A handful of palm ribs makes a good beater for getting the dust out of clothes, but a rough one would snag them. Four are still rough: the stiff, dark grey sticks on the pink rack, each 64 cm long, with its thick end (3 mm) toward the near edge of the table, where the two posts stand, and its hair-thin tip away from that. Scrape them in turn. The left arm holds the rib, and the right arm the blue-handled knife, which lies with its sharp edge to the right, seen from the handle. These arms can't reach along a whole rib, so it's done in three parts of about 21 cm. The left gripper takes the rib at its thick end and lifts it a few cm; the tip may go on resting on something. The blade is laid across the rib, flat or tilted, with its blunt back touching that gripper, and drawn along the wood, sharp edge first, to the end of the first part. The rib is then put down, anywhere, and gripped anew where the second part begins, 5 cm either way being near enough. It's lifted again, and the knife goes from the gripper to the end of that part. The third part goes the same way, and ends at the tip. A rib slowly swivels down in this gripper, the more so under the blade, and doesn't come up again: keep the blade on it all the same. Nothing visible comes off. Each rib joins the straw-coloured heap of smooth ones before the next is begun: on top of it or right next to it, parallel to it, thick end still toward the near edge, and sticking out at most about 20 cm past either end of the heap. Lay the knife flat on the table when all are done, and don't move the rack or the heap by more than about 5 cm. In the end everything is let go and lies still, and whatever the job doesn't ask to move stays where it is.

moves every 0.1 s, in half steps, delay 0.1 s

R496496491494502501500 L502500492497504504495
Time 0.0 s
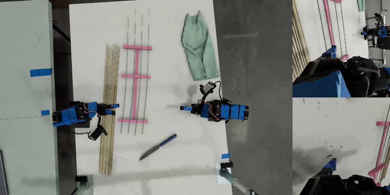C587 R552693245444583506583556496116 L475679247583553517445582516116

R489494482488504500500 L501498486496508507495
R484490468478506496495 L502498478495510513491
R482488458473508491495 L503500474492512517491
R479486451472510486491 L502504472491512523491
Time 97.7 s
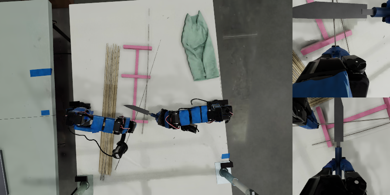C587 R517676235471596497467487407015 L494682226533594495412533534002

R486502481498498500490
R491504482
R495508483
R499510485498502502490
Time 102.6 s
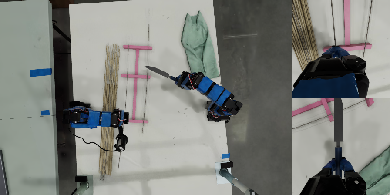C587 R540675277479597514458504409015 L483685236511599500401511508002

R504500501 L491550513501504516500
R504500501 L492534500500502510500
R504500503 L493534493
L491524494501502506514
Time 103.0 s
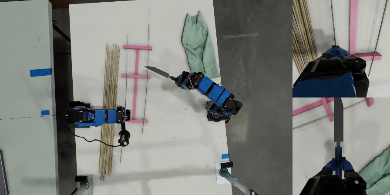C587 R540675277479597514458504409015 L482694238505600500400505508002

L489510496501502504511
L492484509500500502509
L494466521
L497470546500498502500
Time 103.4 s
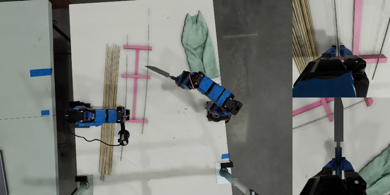C587 R540675278479597514458504409015 L481694238502600500400502508013

L501484567
L497492563499494504500
L497498563499494504500
L496504569
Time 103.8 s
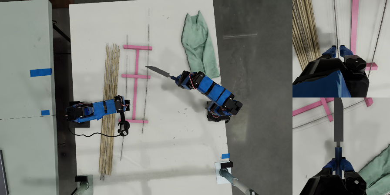C587 R540675278479597514458504409015 L482690250505600501400505507013

L495506575499494506500
L493506544499496506500
L493508544497496504500
L496506552
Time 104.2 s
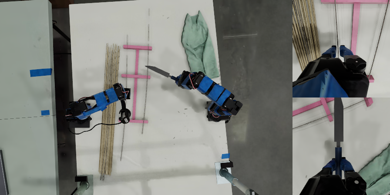C587 R540675278479597514458504409015 L482690262504600502400504505013

L495506556497496504500
L495508544497496504500
L495508524497498505500
L494506519497498505505
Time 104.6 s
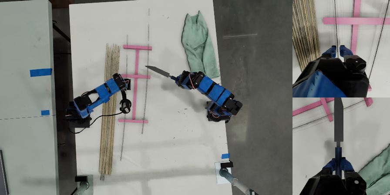C587 R540675278479597514458504409015 L482690272505600502400505503013

L496504518497500504505
L496506520
L495506515
L495506513
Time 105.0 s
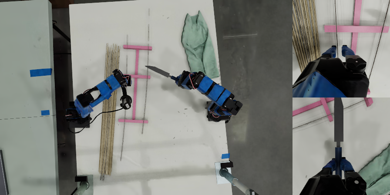C587 R540675278479597514458504409015 L483690276504600502400504502018

L495506513
L495506513
L496506511
L496504507
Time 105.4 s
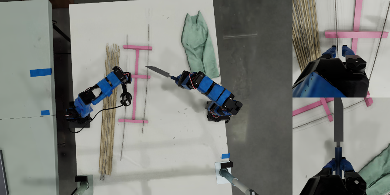C587 R540675278479597514458504409015 L483690279504600502400504502018

L496506501
L495506497
L495506497
L495504497
L495504497
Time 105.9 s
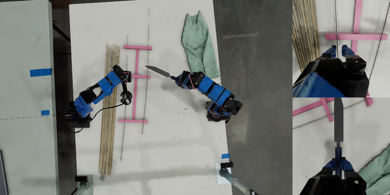C587 R540675278479597514458504409015 L483690280504600502400504502018

L496504497
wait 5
L500512500500496500500
L502526500
L502528502
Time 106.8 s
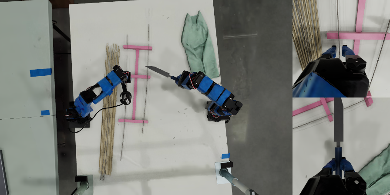C587 R540675278479597514458504409015 L482692279502600500400502502018

L502526502500496498500
L509512498502498498495
L513502497500500498495
L515498497500500498492
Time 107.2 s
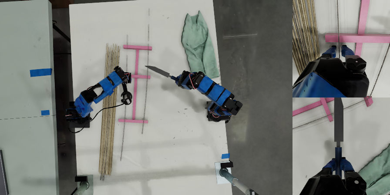C587 R540675278479597514458504409015 L482696279502600500400502502016

L516498499502500498494
L513498497502500498494
L509500496500500498495
L507498497500498498495
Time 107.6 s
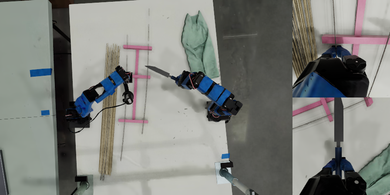C587 R540675278479597514458504409015 L483696280502600501400502502004

L505498497
L507498497
L507496497
L505498497
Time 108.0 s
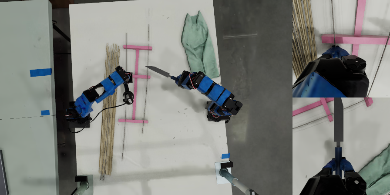C587 R540675278479597514458504409015 L484696279502600501400502501002

L505478495502502498506
L506458489503502496500
L511458466506506489500
L515468444509510486500
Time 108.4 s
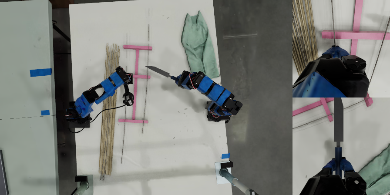C587 R540675278479597514458504409014 L484693277502600501400502502002

L512480449506510489500
L514482450507510485500
L515484438506510483500
L515484436505512485500
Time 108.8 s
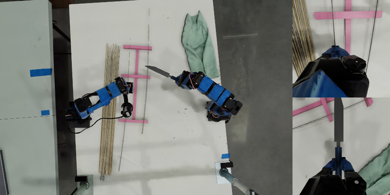C587 R540675278479597514458504409014 L486689266510599505401510508002

R491502484498498502490 L515482436503512484500
R482504468 L516482432502512482500
R479506465497496504490 L515484436501514484500
R473504454497494505490 L514486433499514484500
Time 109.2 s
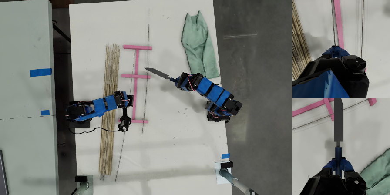C587 R538676274480597512459503409014 L489686251521598505403520517002

R466502444496494507490 L516484430498512481500
R468502447497494505490 L514484433497512483500
R466500446496494507490 L513484437497514485500
R459502439494494507490 L513484435495514485500
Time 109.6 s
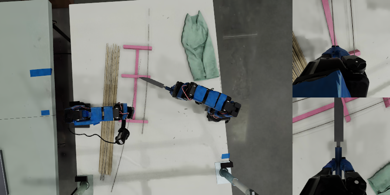C587 R533676265476597509462499408014 L491684240530595501407529522002

R461500443496494507490 L512486439495512485500
R463502441494494507490 L510490449494510489500
R462502437495494505490 L509492457496508491500
R465502440495492503490 L509492465496508491500
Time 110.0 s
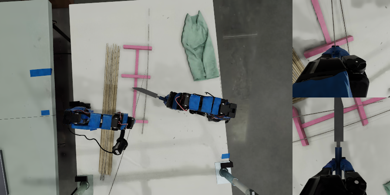C587 R526676253472596504465494407014 L493682229536593496411536528002

R467502442495494503490 L506496481497504493500
R466502438493494503490 L503502495
R467502440495494503490 L502504500
R472500449495496503490
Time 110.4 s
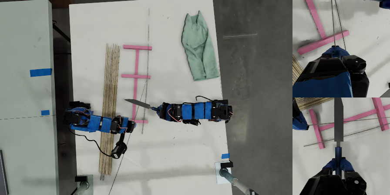C587 R518676242469595499469489406014 L494681226540591493413540529002

R478502459496496501490
R481502463
R486502469498496502490
R495502474498498500490
